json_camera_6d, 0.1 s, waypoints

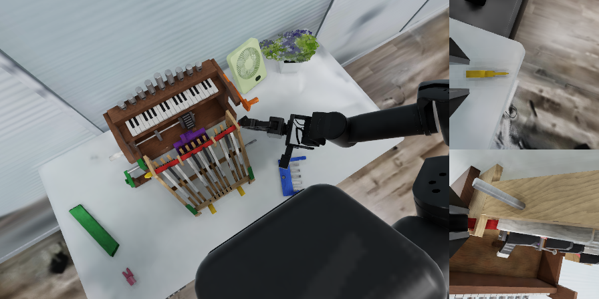R 74 -87 820, -95 -17 27, -25 -13 -96, 20. L -346 453 676, 0 30 95, -79 -59 19, 28. Camera 848, 0 -31 -95
{"right": {"position": [0.074, -0.087, 0.820], "rotation": [-0.198, 0.977, -0.082, -0.246, -0.130, -0.961], "gripper": 0.020}, "left": {"position": [-0.346, 0.453, 0.676], "rotation": [-0.617, 0.750, -0.240, -0.787, -0.588, 0.186], "gripper": 0.028}}

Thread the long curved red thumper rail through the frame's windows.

{"right": {"position": [0.067, -0.083, 0.822], "rotation": [-0.197, 0.977, -0.085, -0.242, -0.133, -0.961], "gripper": 0.014}, "left": {"position": [-0.347, 0.452, 0.675], "rotation": [-0.616, 0.752, -0.235, -0.788, -0.585, 0.193], "gripper": 0.029}}
